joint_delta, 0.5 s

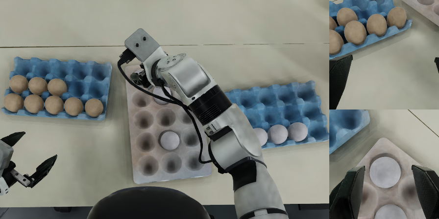R joints -88 -9 31 44 34 65 17, 400 52 77, 42 47 -78, 72 -69 -2, 46. L joints 20 127 -56 -18 -96 -68 -27, 213 254 101, 73 -48 -47, -54 -84 1, 81. Camera 65 -3 725, 35 0 -94, 1 -100 0

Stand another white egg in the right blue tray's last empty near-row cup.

R495500508499500500508499 L500500500500500500500501
